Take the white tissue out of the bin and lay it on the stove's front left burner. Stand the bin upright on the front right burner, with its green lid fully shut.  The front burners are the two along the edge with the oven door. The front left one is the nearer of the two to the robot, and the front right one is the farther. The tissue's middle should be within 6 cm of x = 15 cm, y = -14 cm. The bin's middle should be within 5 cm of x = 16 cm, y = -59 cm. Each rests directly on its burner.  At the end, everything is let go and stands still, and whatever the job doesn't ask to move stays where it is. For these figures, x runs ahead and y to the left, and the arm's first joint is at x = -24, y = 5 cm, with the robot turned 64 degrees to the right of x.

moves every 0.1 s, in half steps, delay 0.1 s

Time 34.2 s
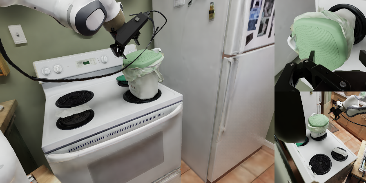C525 R495534434528577557427556460086e404474305

R495500493
R495500495
R498502496
hold
hold
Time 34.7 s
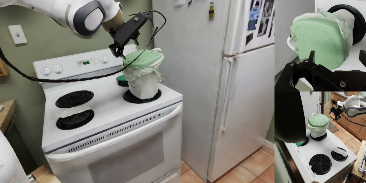C525 R495534432528577557427556460086e404474304

hold
hold
hold
hold
hold
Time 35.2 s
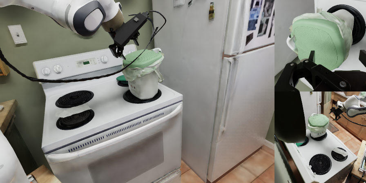C525 R495534432528577557427556460086e403474304

hold
hold
hold
hold
hold
